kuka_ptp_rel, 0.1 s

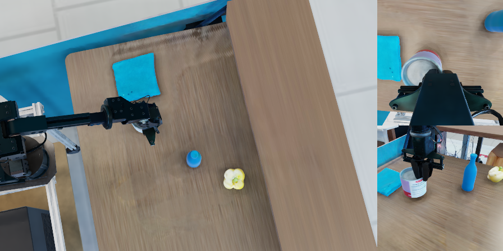R joints 4 6 18 1 66 -6, 302 24 73, 0 1 -100, 17 -99 -1, 8. Camera 357 -239 1318, 3 20 -98, 99 -15 0

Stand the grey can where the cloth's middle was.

PTP_REL {A1 -0.04, A2 0.24, A3 0.27, A4 0.01, A5 -0.57, A6 -0.04}
GRIP(0.0)
